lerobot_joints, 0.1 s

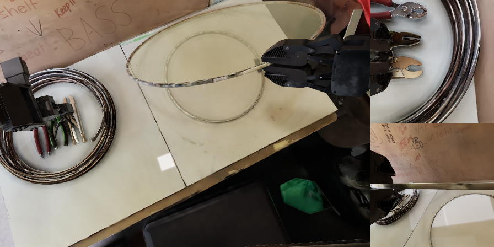R joints 19 -49 -35 -154 -179 -19 -65, 369 -191 342, 59 60 -55, -66 -4 -75, 7. L joints -69 44 -67 -61 105 65 35, 558 333 35, 26 0 -97, 0 -100 0, 16. Camera 212 40 764, 23 -8 -97, -35 -94 -1
{"right_j1.pos": 19.0, "right_j2.pos": -48.7, "right_j3.pos": -34.5, "right_j4.pos": -154.4, "right_j5.pos": -179.2, "right_j6.pos": -18.9, "right_j7.pos": -65.4, "right_grip.pos": 8, "left_j1.pos": -68.8, "left_j2.pos": 43.7, "left_j3.pos": -66.6, "left_j4.pos": -60.6, "left_j5.pos": 104.7, "left_j6.pos": 65.0, "left_j7.pos": 34.5, "left_grip.pos": 20}

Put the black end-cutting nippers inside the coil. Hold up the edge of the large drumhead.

{"right_j1.pos": 17.0, "right_j2.pos": -48.4, "right_j3.pos": -33.5, "right_j4.pos": -154.2, "right_j5.pos": -178.7, "right_j6.pos": -19.2, "right_j7.pos": -66.1, "right_grip.pos": 0, "left_j1.pos": -68.8, "left_j2.pos": 43.7, "left_j3.pos": -66.6, "left_j4.pos": -60.5, "left_j5.pos": 104.7, "left_j6.pos": 64.9, "left_j7.pos": 34.5, "left_grip.pos": 0}
